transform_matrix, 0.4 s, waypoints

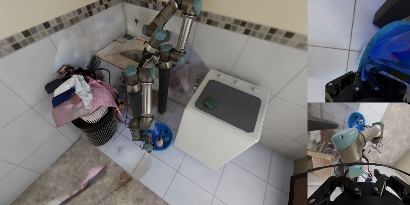R -84 206 289, 38 35 -86, -54 84 10, 87. L -323 319 -803, 9 -33 -94, 29 -90 34, 9. Camera -784 774 1001, 42 -44 -79, -72 -69 0
right matrix: -0.753 -0.535 0.383 -0.084 -0.418 0.838 0.350 0.206 -0.508 0.103 -0.855 0.289; gripper: 0.087
left matrix: 0.954 0.287 0.088 -0.323 0.299 -0.897 -0.326 0.319 -0.014 0.337 -0.941 -0.803; gripper: 0.009

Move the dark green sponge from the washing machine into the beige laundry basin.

right matrix: -0.601 -0.783 0.160 -0.290 -0.721 0.618 0.314 0.196 -0.345 0.073 -0.936 0.251
left matrix: 0.954 0.288 0.087 -0.323 0.300 -0.897 -0.324 0.319 -0.015 0.336 -0.942 -0.803; gripper: 0.000
